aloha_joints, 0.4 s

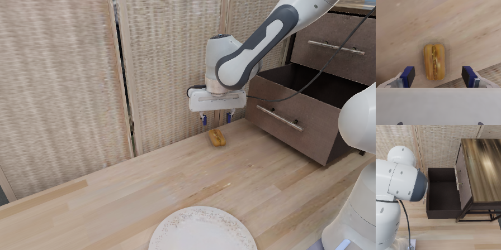R joints -46 30 45 -127 -36 141 94, 532 1 103, -4 -1 -100, 41 91 -2, 78. Camera -80 513 567, 72 -46 -52, -53 -85 0
[-0.809, 0.526, 0.786, -2.217, -0.627, 2.470, 1.640, 0.97]

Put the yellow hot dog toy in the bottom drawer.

[-0.758, 0.491, 0.664, -2.299, -0.847, 2.705, 1.789, 0.97]
